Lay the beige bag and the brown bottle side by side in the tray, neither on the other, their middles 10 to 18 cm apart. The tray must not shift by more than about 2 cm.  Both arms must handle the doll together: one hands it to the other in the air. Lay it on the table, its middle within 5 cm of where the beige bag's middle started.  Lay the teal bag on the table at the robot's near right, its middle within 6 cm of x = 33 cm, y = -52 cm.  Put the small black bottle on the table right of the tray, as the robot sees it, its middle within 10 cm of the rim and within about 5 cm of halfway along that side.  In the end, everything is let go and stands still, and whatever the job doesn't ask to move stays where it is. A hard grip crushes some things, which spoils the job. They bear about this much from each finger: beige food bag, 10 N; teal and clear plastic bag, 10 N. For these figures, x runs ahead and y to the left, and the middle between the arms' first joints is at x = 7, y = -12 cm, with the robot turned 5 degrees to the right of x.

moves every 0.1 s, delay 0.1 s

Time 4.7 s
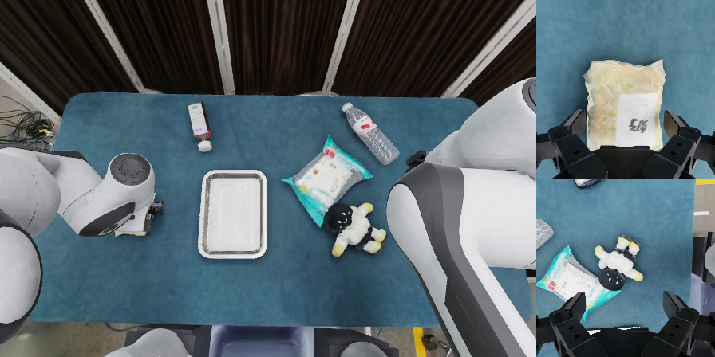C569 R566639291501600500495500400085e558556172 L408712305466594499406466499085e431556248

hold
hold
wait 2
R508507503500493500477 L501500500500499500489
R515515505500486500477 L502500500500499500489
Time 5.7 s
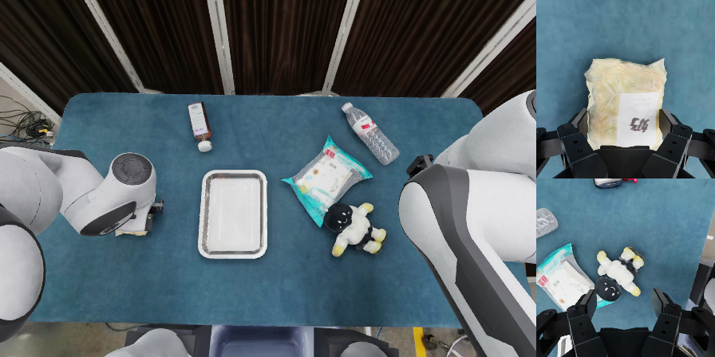C569 R575648293501600501522500402062e561554178 L408712306466594499406466498074e431556249

R522521508500482500500
R522521509500482500500
R522521508500482501500 L500494499
R521522508499482500500 L500486499
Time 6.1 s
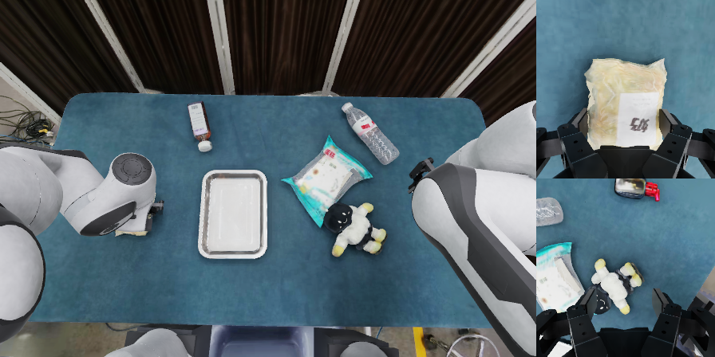C569 R583656296501600501548500412062e564551186 L408711305466594499406466498073e431556247

R521520509500482500500 L500472500
R521519509500483500500 L499463500
R513512505500490500500 L499475499
R514513505500489500500 L500492499
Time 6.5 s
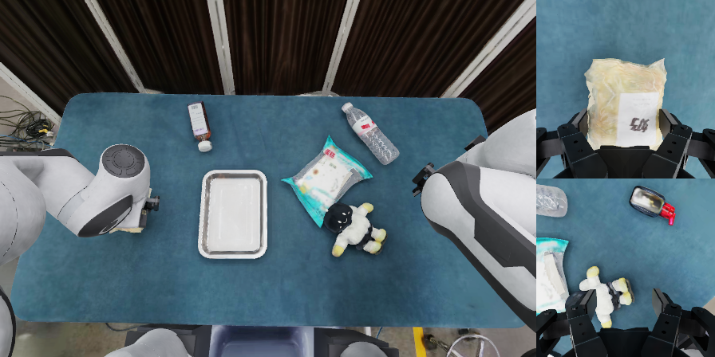C569 R593665299501600500568500427062e568549196 L408699305465594500406465498073e431552238

R516516507500484500500 L500504500
R524523508500482500500 L500501502
R524523509499482500500 L499498502
R520520510500482500500 L499498501
